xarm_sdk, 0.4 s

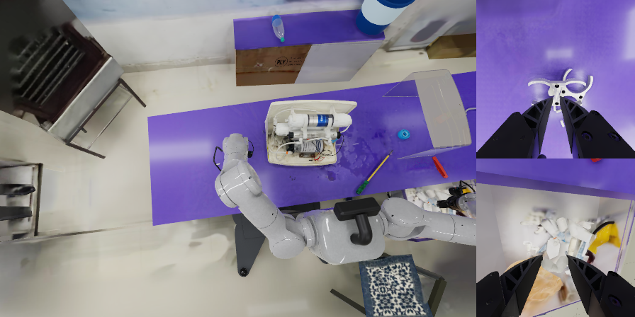R -19 -761 168, 0 -25 -97, -1 -97 25, 43. L 370 328 240, 1 1 -100, -99 15 -1, 23. Camera 116 353 1381, 22 -3 -98, -14 -99 0
right.set_servo_cartesian([-19.1, -760.9, 168.1, 165.3, -0.3, -0.3])
right.set_gripper_position(406)
left.set_servo_cartesian([370.3, 327.9, 239.8, -179.6, 0.6, -98.8])
left.set_gripper_position(215)

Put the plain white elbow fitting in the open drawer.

right.set_servo_cartesian([-19.4, -759.5, 70.0, 165.5, -0.3, -0.3])
right.set_gripper_position(340)
left.set_servo_cartesian([368.2, 327.1, 213.8, -179.9, 0.5, -98.8])
left.set_gripper_position(204)
